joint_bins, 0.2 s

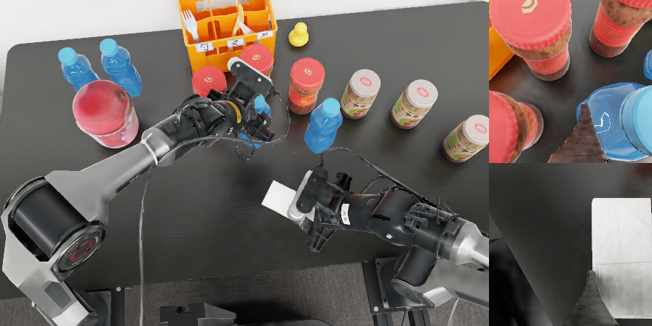R joints 50 54 -23 6 31 -11, 131 -124 109, 29 44 -85, 84 -55 0, 49. L joints -47 105 -75 3 26 -6, 333 -55 117, 39 -42 -82, -73 -69 0, 53. Camera -46 -5 895, 34 -2 -94, -11 -99 -1

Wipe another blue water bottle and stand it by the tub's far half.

109 135 110 139 141 108 86 138 116 134 94 136 182 97
